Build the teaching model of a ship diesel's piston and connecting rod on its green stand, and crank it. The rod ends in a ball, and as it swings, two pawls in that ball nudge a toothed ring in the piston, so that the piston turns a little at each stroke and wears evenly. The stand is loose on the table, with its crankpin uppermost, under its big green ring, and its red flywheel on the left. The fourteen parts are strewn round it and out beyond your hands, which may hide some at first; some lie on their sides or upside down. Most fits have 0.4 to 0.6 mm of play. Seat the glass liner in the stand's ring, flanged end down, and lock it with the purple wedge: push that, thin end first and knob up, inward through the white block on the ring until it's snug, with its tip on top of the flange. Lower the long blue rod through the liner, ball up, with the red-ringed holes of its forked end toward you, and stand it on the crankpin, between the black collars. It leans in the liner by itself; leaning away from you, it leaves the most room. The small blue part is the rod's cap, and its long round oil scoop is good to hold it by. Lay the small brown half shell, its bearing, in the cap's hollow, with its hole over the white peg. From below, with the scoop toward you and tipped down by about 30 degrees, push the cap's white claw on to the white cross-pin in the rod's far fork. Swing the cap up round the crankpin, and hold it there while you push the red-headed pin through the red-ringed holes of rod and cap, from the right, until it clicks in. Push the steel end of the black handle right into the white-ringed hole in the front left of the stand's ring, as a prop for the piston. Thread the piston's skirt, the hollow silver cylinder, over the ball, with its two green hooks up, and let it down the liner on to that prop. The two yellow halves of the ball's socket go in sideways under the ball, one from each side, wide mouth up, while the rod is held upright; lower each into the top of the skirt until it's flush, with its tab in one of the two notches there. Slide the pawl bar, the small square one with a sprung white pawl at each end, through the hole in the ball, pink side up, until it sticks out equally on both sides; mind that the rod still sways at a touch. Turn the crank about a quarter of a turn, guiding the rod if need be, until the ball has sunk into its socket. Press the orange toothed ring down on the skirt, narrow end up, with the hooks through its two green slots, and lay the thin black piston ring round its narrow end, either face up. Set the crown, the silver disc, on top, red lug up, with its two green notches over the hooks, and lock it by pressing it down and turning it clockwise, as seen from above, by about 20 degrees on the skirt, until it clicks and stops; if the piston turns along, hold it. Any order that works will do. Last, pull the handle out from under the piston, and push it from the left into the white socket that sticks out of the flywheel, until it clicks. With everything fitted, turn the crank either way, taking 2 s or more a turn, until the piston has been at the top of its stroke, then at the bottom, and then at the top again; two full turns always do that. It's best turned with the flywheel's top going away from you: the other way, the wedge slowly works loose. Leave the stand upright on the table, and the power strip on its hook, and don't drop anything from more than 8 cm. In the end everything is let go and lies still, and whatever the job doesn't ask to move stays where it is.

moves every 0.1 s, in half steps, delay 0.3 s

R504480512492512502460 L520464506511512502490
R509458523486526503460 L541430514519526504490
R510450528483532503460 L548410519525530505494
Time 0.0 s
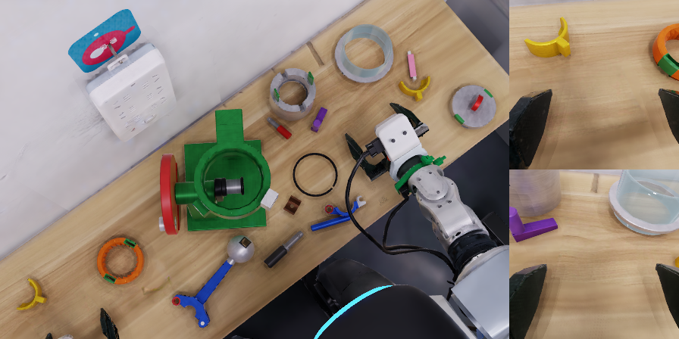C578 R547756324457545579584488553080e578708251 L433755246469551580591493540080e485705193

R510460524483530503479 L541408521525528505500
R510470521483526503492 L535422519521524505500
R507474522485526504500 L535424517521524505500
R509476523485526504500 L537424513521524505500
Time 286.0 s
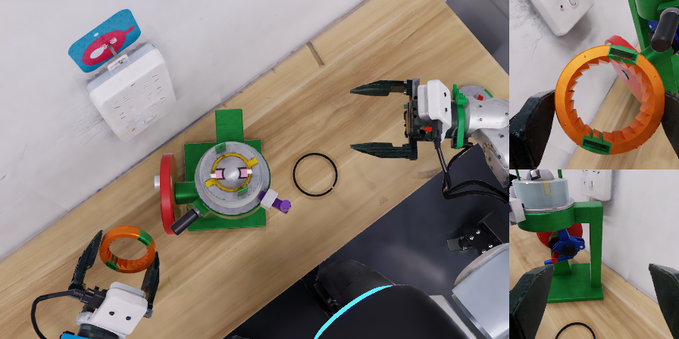C578 R534714312400503504504501600069e592695268 L459715273526521594584543467071e466686190

L547434513543516508490
L549434517542516510490
L552436516542516510490
L555438516542516510490
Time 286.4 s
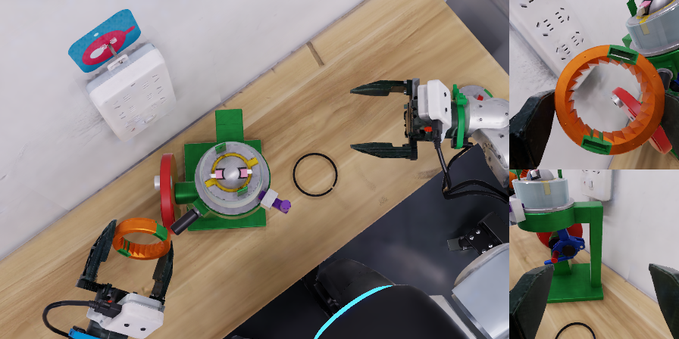C578 R534714312400503504504501600069e592695268 L466703275534498594579555472071e468690191

L556436514543516508490
L555438516541516507490
L553440515541516507490
L553440515541516507490
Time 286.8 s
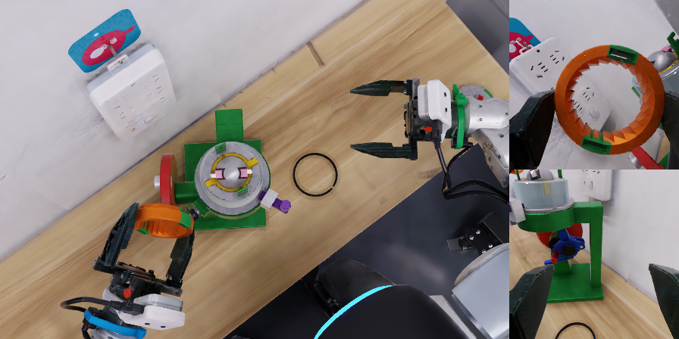C578 R534714312400503504504501600069e592695268 L474691279543477587573566481071e469695196

L554442513541516507490
L554444513539516507490
L556444514539516507490
L553444515540516508490
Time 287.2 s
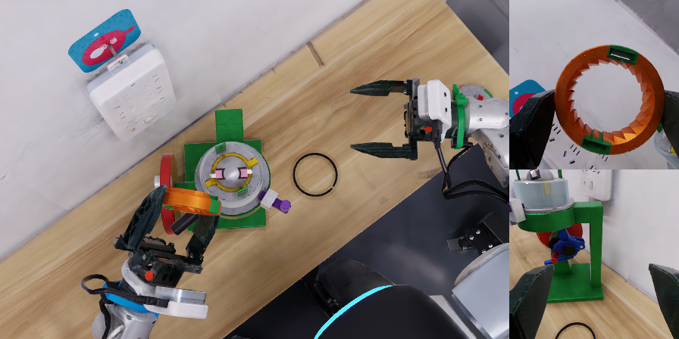C578 R534714312400503504504501600069e592695268 L483679283553458574568573493071e470699205

L536464508527510504490
L518488503511504502490
L507500497
L507498497
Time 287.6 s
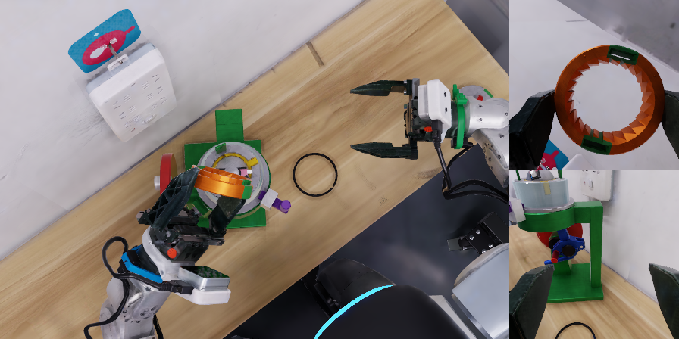C578 R534714312400503504504501600069e592695268 L492669286561445557564577505071e472702216

R484482489488490504500 L507498497
R469466478477480509500 L506498499
R456450469468472514500 L506500499
R453446465465470515500 L506500499
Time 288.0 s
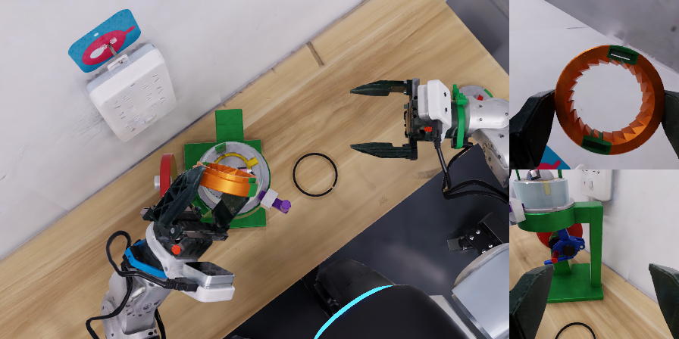C578 R534714312400503504504502600069e592695269 L493668286562445556563577507071e473702218

R453446465465470515511
R455448464465470515511
R455448467464470517506
R456446465464470514500
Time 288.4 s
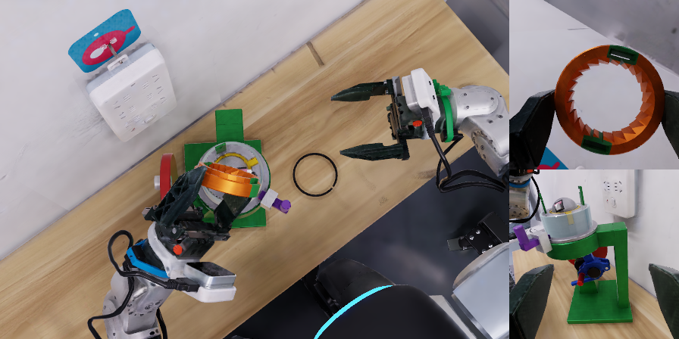C578 R527707308401497489488517598071e592693272 L493668286562444555564577507071e473702218

R458446466464470514500
R458446466464470514500
R458446466465470515500
R456446465464468514500
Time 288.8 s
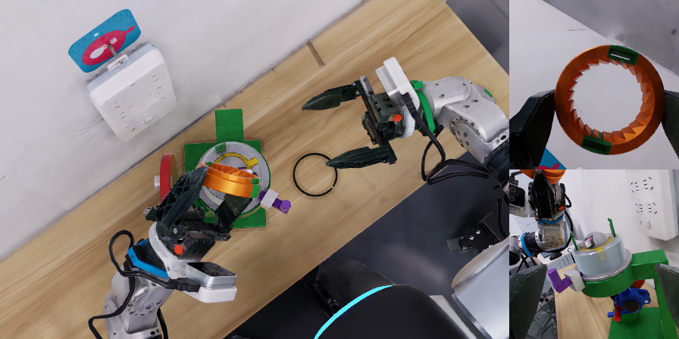C578 R519698302405485473470534589079e589693277 L493668286562444555564577507071e473702218

R456446465464468514500
R458448466464468514500
R458448469464470514500
R462452474468474512500
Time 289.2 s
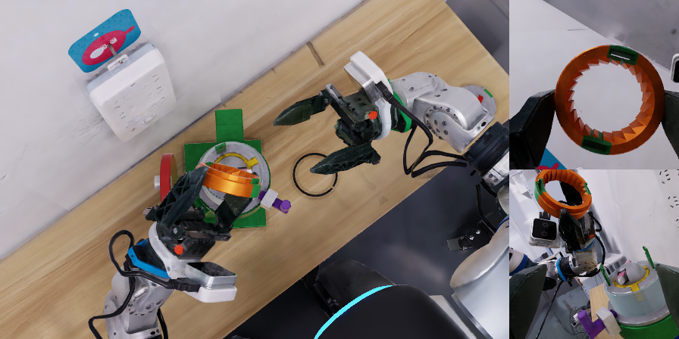C578 R512689297412472461452547574079e584693282 L493668286562444555564577507071e473702218

R472466481475480507500
R477472484484486506500
R479474485488490504500
R479474485489492505500
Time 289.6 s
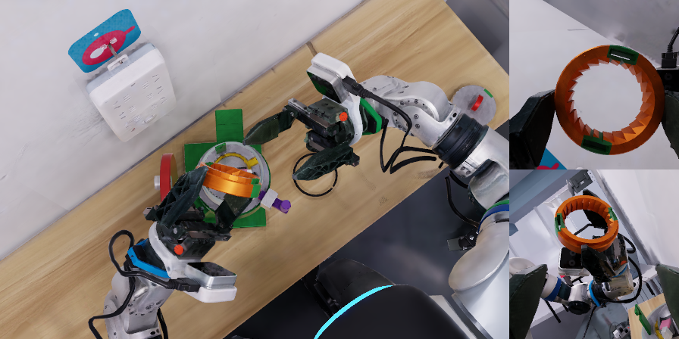C578 R505681291422458453437555555079e577695286 L493668286562444555564577507071e473702218

R481476485492492504500
R483476486494492505500
R485478487494492505500
R486478488494494505500
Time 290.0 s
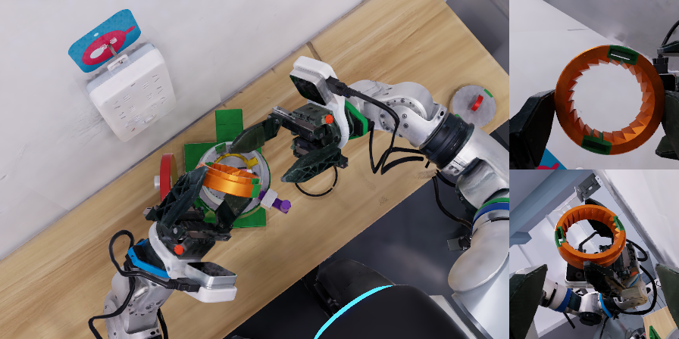C578 R502678289425454453434558548079e573696287 L493668286562444555564577507071e473702218

R487480486497494505500
R487480486497494505500
R491482489497494505500
R495486494497496505500
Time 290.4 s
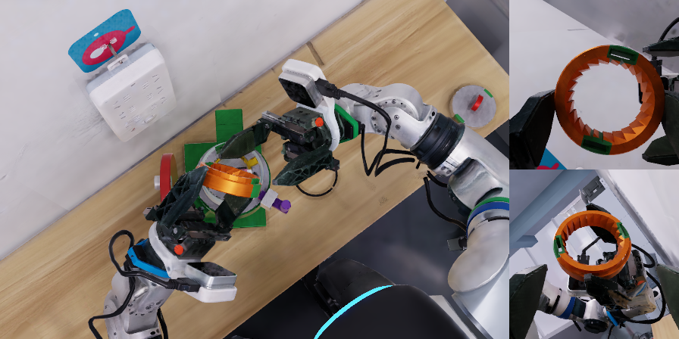C578 R499676288427451453432559545079e571696287 L493668286562444555564577507071e473702218

R498488496
R498488496
R498488496
R498488496
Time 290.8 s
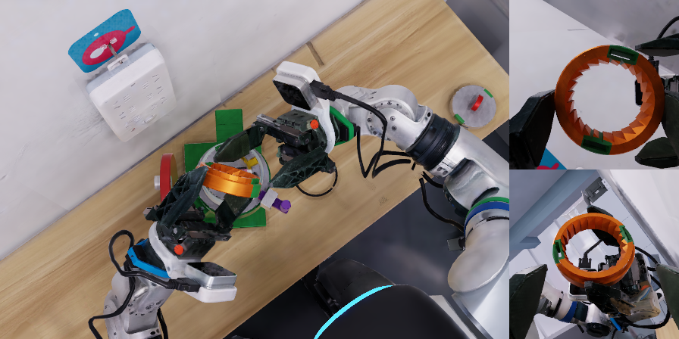C578 R498675287427450452432559543079e570696287 L493668286562444555564577507071e473702218

R498492496
R499496497
hold
hold
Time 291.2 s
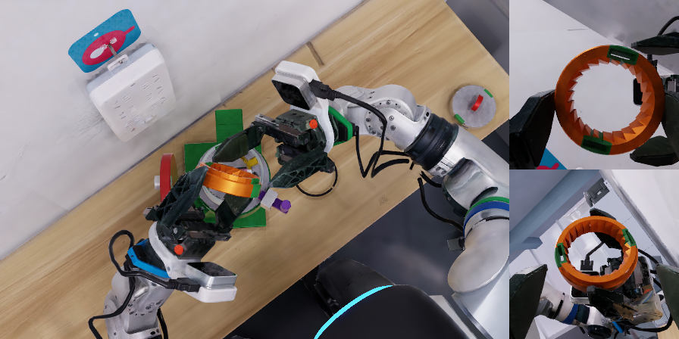C578 R498674287428449452431558543079e570696287 L493668286562444555564577507071e473702218

hold
R491490492500498500500
R481482485501496503500
R478480482
R481486485
R485490490
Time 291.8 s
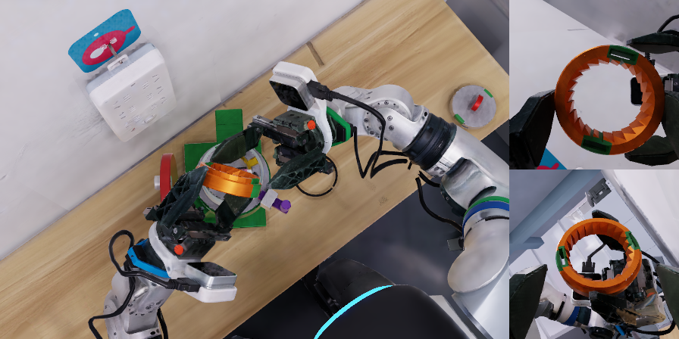C578 R497672286429449451429557542079e569696287 L493668286562444555564577507071e473702218

R485490490
R490494493
R495498497
R498502499498500499480
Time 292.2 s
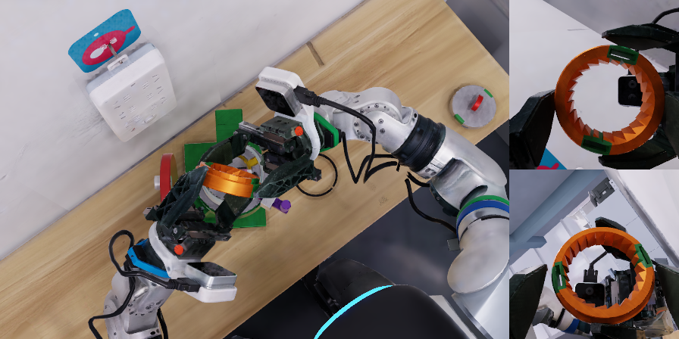C578 R494670283430448450428556541079e566697288 L493668286562444555564577507071e473702218

R500502500498500499480
R500500500500500500488
R500500500500500500489
R500500500500500500489
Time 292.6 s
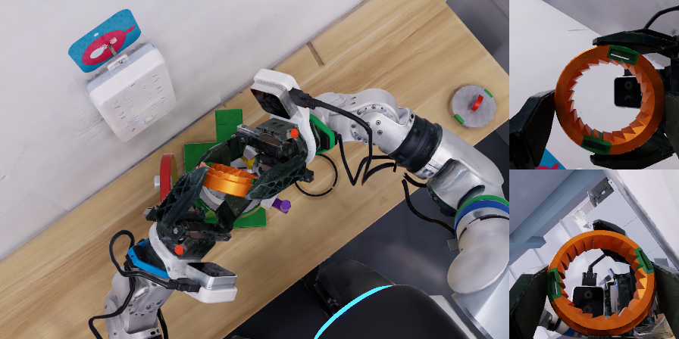C578 R493669282430448451429557541071e565697288 L494668286562444555564577507071e473702218

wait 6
L499500502498500499514
L499500502498500499509
L500500500501502498507
L502498497
hold
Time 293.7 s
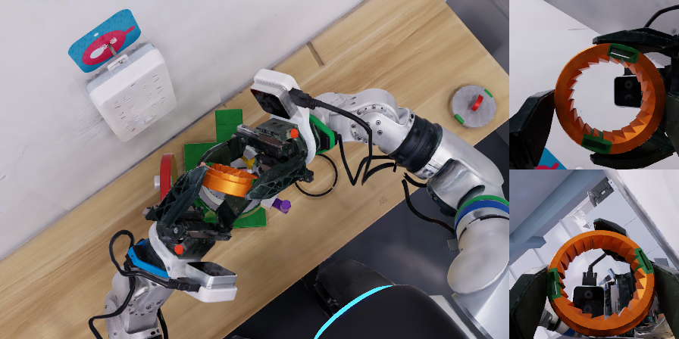C578 R493669282430448451429557541071e565697288 L493668286561444556564577506075e473702218

hold
L483516483
L465534466499500502500
L455544459486496493491
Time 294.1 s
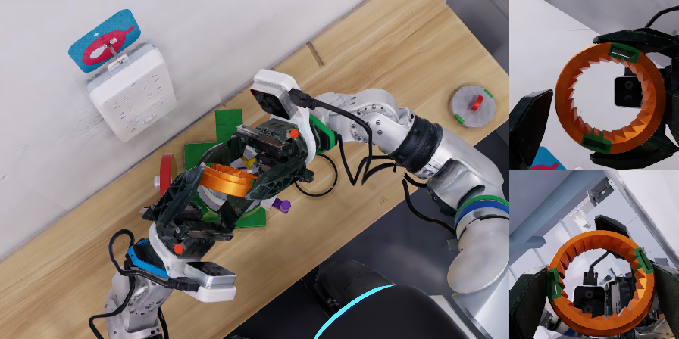C578 R493669282430448451429557541071e565697288 L493668286562443555564576506079e473702218

L457542460474494485491
L465534466467496477494
L469528471465496476500
R501508503512504494490 L469526474465496473500
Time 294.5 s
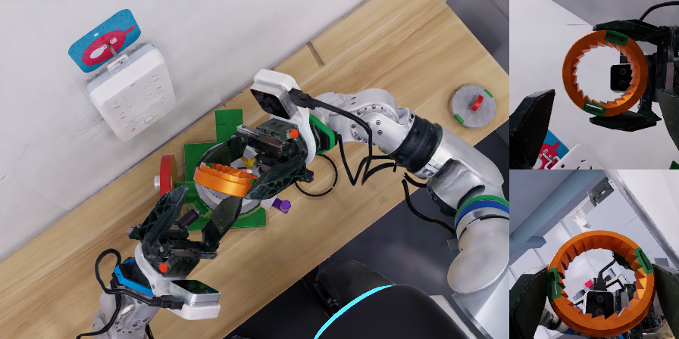C578 R493669282430448451429557541071e565697288 L488674281560445559566575503073e472701213

R500516507525510485490 L469528474463494472500
R498522511534514479490 L469528474463494472500
R498522511538514477490 L468530473462494474500
R496522512538514480490 L468530473462496474500
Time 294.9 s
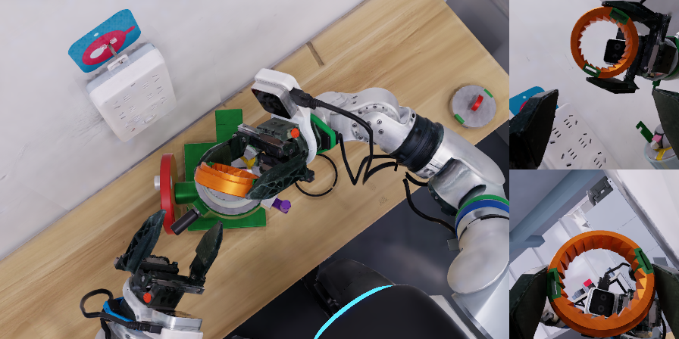C578 R493670283429451450430557544071e566696288 L482681275550452572576564490070e470698200

R496524512538514480490 L468532473462494474500
R495524514538514480490 L468532473462494474500
R497524515539516478490 L468532473461494476500
R497522515538516477490 L468532473462494474500
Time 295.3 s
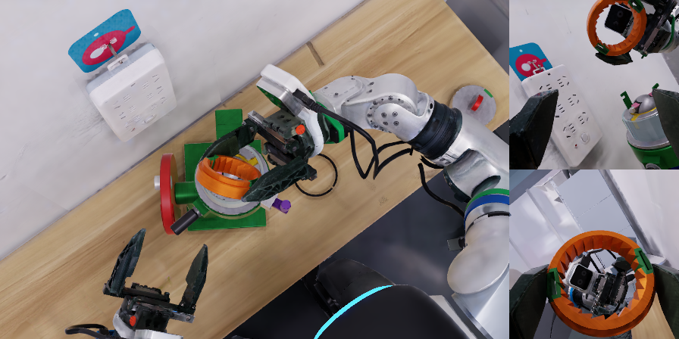C578 R493674284420471447441554560071e570692291 L476687270541464584585548479070e469690191

R499522516536516479490 L468534473462494474500
R497522518538516480490 L466534472462494474500
R498524520538516480490 L467534470461494476500
R498522520539516478490 L467534470461492476500
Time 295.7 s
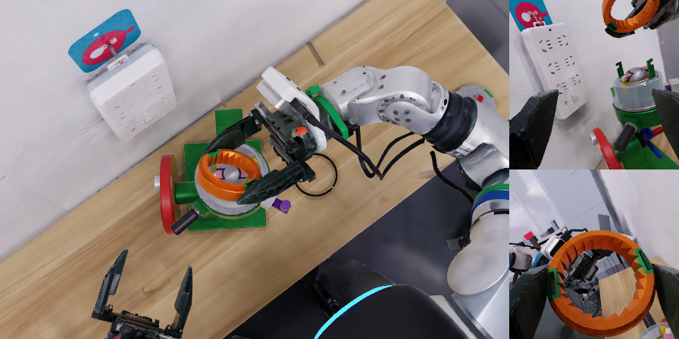C578 R492678285414493450453546575071e572687293 L471694265534479592592528472070e467681185

R500524522538516477490 L467534470461492476500
R501526520538518477490 L478524480474496485500
R500526522538518477490 L487512491490498493500
R500524522539518478490 L495506497
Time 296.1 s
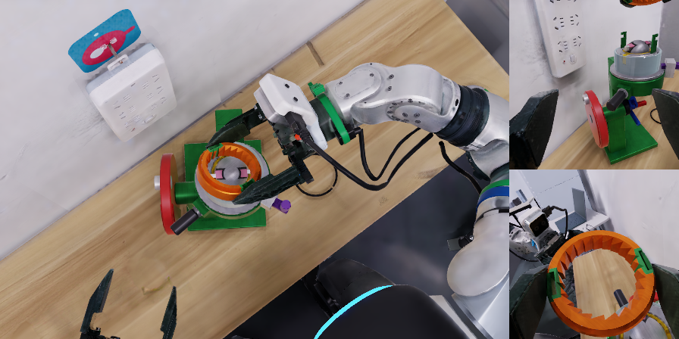C578 R492681287411514457463533587071e574683295 L466700259529497596596507472070e466672183

R500524524539518478490 L498506496
R502530526535516481490 L498506496
R502532526529514483490 L498504496
R500528524524514487490 L498504496
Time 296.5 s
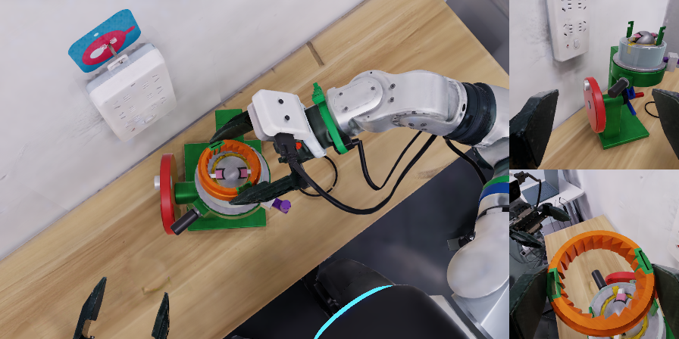C578 R492684289411534469474517595071e574679297 L464702258527501596596499473070e465669183

R500522522516512494490
R499518519509508497490
R499516519504506501490
R499516516504506501490
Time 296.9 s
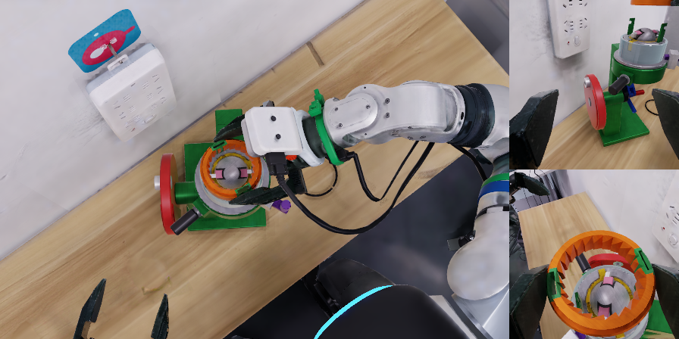C578 R492689290413546479480505598071e573677298 L463702257527502596596499473070e465669183

R499516516504506501490
R497508515504504501490
R499502516
R499500516
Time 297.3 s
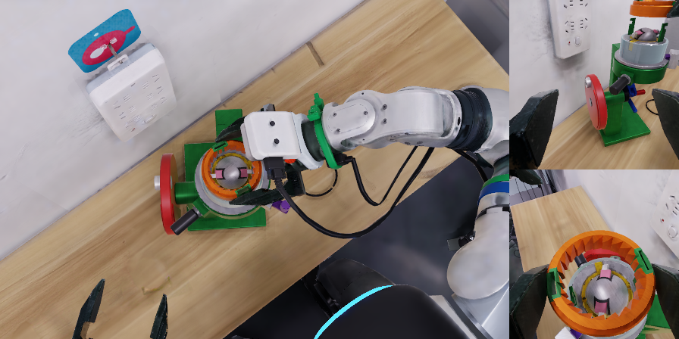C578 R493693290414547481481504598071e573678297 L463702257527502596596499473070e465669183

R499500519503506502490
R499500519503506502490
R500500517502506501490
R500498514
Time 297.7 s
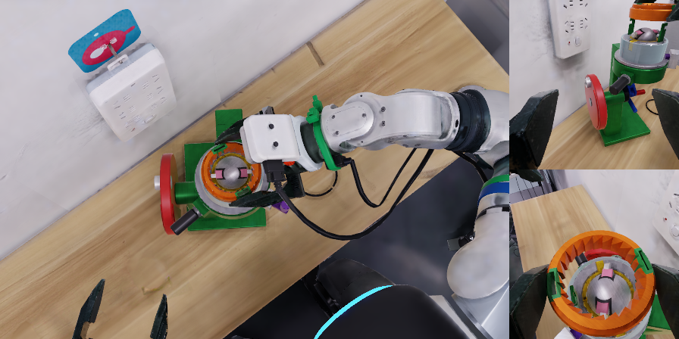C578 R492693290414547481480503598071e573679297 L463702257527502596596499473070e465669183

R500498510
R500500507
hold
hold
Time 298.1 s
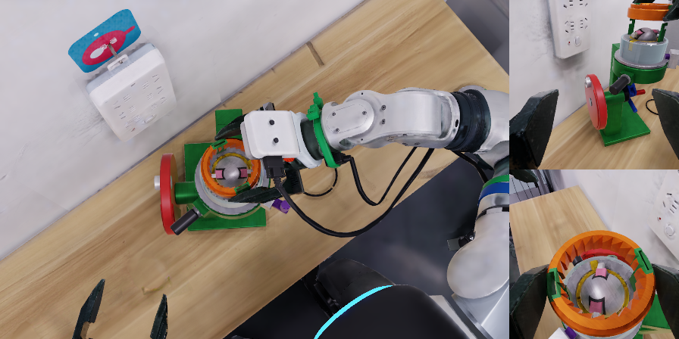C578 R492694291413547483482503598071e573679297 L463702257527502596596499473070e465669183

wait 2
R501502498
R503506499502498501490
R503508499
R499508497
R499508494
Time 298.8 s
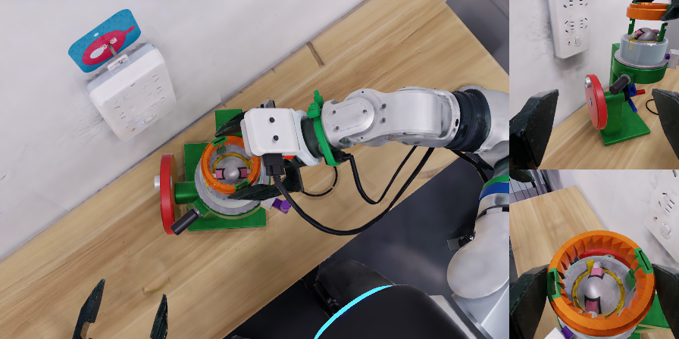C578 R492694292413547484483502598071e574679297 L463702257527502596596499473070e465669183

R499510494
R499512494
R499516494
R501520496
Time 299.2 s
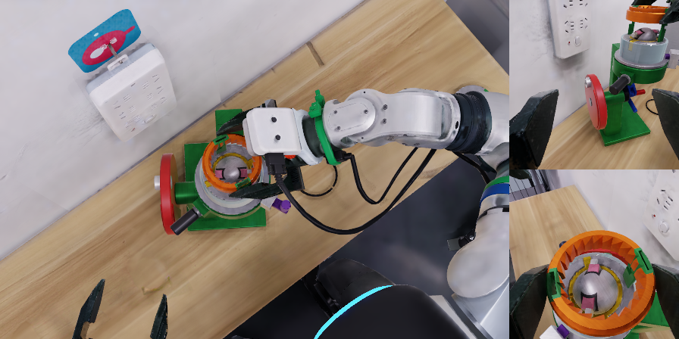C578 R493695293413546484483501598071e574680296 L463702257527502596596499473070e465669183

R503524495
R503524495499500494490
R505524496498500492490
R507524497497500491490
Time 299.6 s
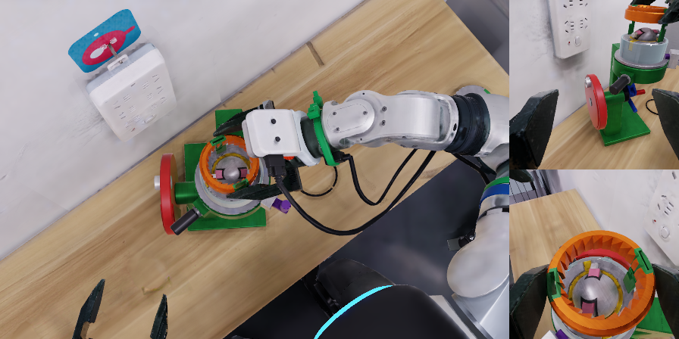C578 R492694292411543483481500598071e574680296 L463702257527502596596499473070e465669183

R508526496497500491490
R508524496497500491490
R508524496497500491490
R507524497497502491490
